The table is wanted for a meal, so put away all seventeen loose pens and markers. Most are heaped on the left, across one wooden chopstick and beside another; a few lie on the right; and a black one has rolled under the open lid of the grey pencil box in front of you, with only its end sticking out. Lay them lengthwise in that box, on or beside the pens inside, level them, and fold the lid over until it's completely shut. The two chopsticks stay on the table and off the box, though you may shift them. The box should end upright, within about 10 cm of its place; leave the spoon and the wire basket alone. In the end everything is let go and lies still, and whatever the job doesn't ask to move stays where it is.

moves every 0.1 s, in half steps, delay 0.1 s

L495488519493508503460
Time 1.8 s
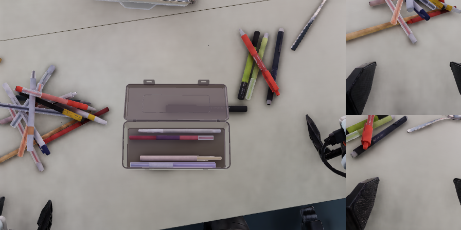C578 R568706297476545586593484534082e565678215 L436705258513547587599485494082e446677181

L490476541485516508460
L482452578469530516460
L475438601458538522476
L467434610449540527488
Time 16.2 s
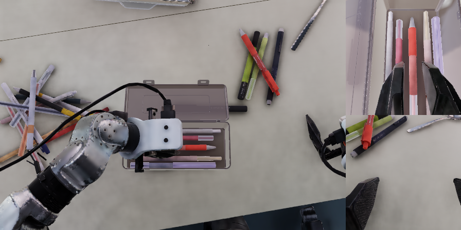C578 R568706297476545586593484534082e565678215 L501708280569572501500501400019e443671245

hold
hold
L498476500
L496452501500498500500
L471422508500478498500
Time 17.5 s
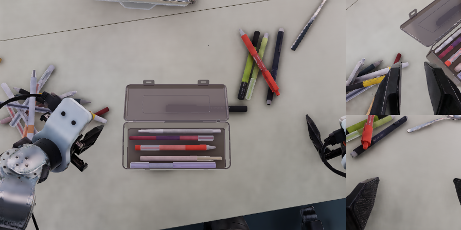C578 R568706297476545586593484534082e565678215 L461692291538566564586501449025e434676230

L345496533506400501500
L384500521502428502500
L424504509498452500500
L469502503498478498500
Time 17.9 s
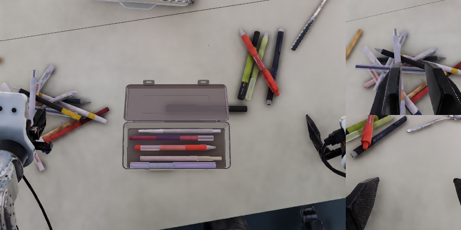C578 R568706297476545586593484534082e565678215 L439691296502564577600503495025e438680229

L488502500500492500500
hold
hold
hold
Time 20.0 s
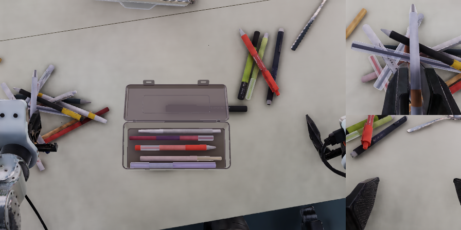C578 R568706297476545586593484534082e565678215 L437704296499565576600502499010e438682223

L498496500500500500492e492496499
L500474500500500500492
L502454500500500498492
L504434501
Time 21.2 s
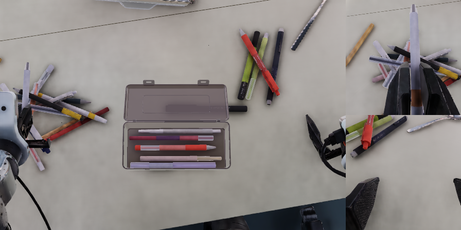C578 R568706297476545586593484534082e565678215 L437692296499565576600502499010e437679229

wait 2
L514498498500510500492
L529498492500520502492
L567500482496548501492
L599504473494568501492
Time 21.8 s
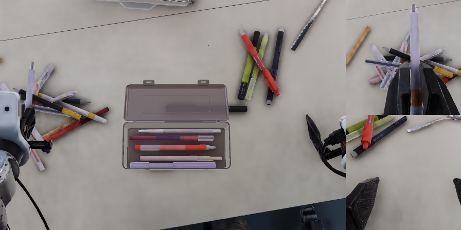C578 R568706297476545586593484534082e565678215 L442691295507565576599503488010e434677229

L631506463491590503492
L654510457490604502492e457440506
L661508452491610505492e471436530
L664512448490612502492
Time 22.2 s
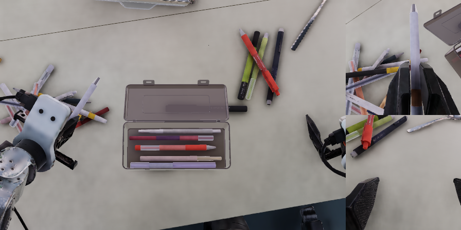C578 R568706297476545586593484534082e565678215 L462690290541568561581505441010e429670230

L654520446489608504492
L639522452490604511492
L614556459492586511492
L586590469497568510492
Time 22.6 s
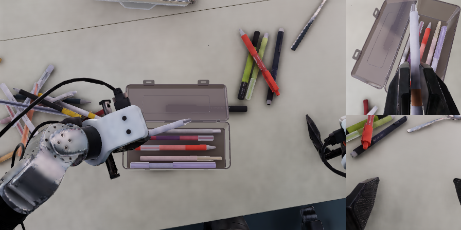C578 R568706297476545586593484534082e565678215 L494691281569571515518503402010e433663242

L545600485499540508492
L519588497501522504492
L499558504501508504514
L497532506502502502511
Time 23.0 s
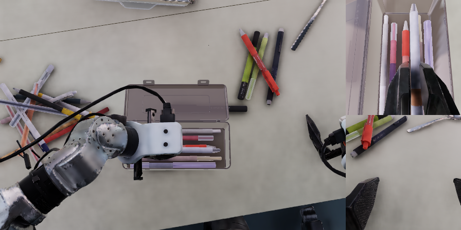C578 R568706297476545586593484534082e565678215 L501707278568573500499501400012e440666246

L497510508502500500507
L497504506
L499500506
L499500504
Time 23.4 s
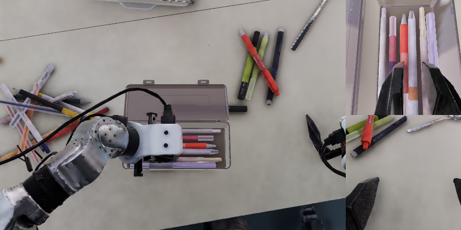C578 R568706297476545586593484534082e565678215 L500708278568573500499502400020e440667246

L497500504
L497500504
L497500504
L499500504
hold
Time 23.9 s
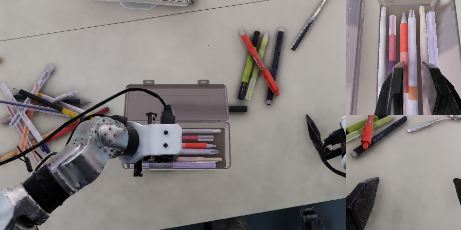C578 R568706297476545586593484534082e565678215 L500709279568573500499502400020e440668246

hold
L498476502
L495452503500500502500
L468424511502508514500
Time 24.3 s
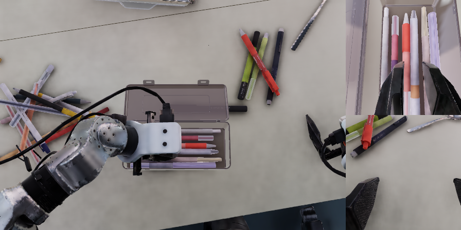C578 R568706297476545586593484534082e565678215 L500707279568573501499502400020e440666246

L440410519500512526500
L398436533502520543505
L373472537502524555505
L351500550507528562500
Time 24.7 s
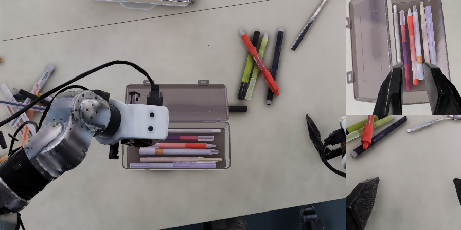C578 R568706297476545586593484534082e565678215 L488693284554584497488504401023e437654250

L344506555510528564500
L346506554513528563500
L350504552515526561500
L385502539513520547500
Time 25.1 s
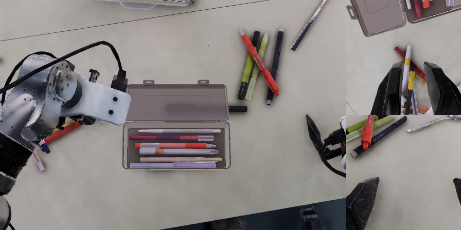C578 R568706297476545586593484534082e565678215 L461693294516599498467503406024e438646252

L417500528509514532500
L457498516506508517500e504480503
L478496509503502509500e504482503
L493498503
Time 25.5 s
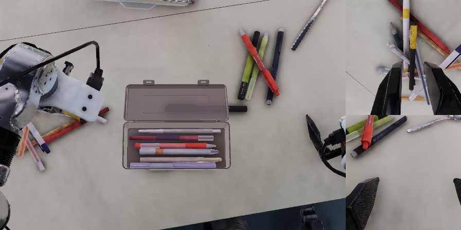C578 R568706297476545586593484534082e565678215 L451693297502600501460501408024e439644252

L494498501
L493496503
L495494503
L495496503
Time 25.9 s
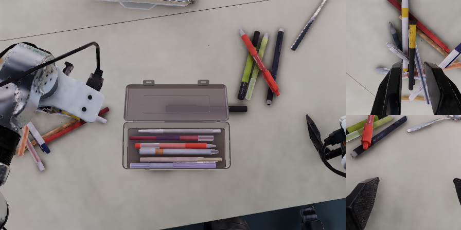C578 R568706297476545586593484534082e565678215 L451693297501600500460501408024e439643253

L497496504
hold
hold
hold
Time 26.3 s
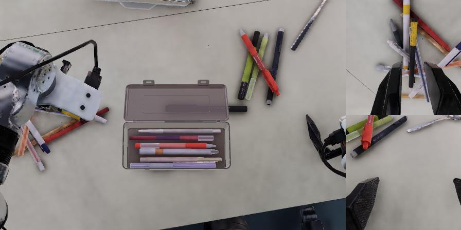C578 R568706297476545586593484534082e565678215 L450693297501600501461501408024e439643253

hold
L498534498
L497568495
L497588495
L496584497
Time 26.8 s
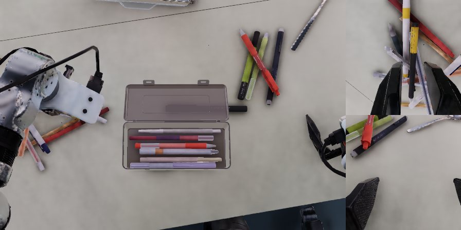C578 R568706297476545586593484534082e565678215 L451700297502600501461502408024e439646253

L494554499
L492528499
L494512499
L498510498
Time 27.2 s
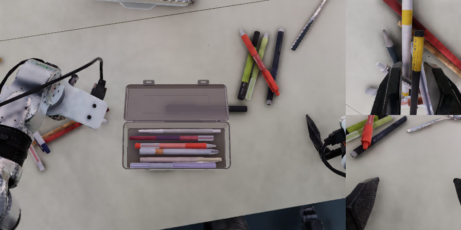C578 R568706297476545586593484534082e565678215 L450708297502600502462502408024e441650253

L498506498500502502476
L497502495500502502476
L497504495498502502490
L497504495498500502492
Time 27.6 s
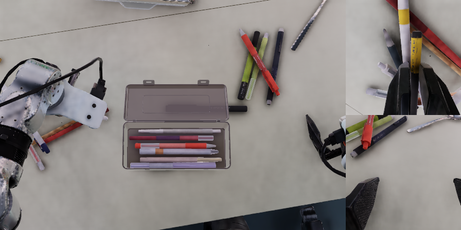C578 R568706297476545586593484534082e565678215 L450708297502600502462503408010e441650253

L499480496498500502492
L497454495500500502492
L498432498
L507424497
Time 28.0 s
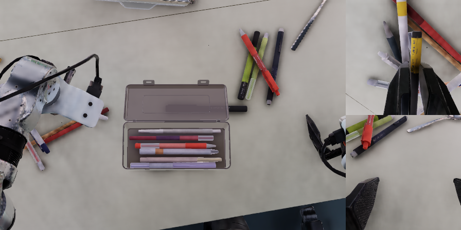C578 R568706297476545586593484534082e565678215 L449702297500600503462503408010e439647253

L507452497
L505480495
L505498497
L504500499
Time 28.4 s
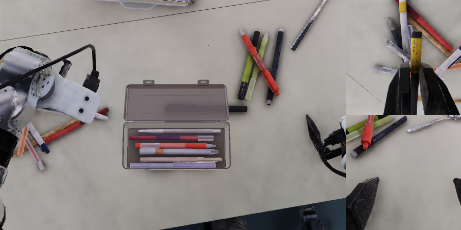C578 R568706297476545586593484534082e565678215 L449696297501600502461502408010e438644252

hold
hold
L523494493501498496491
L542490488503494494491
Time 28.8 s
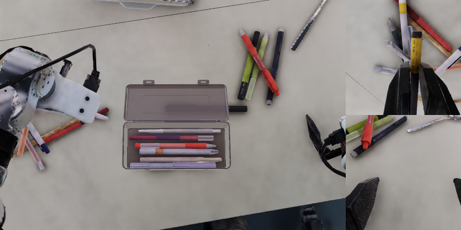C578 R568706297476545586593484534082e565678215 L450695297501600502462503408010e438644252

L593492476506484489491
L630494469511476483491
L664496460515470480491
L672496457517468478491
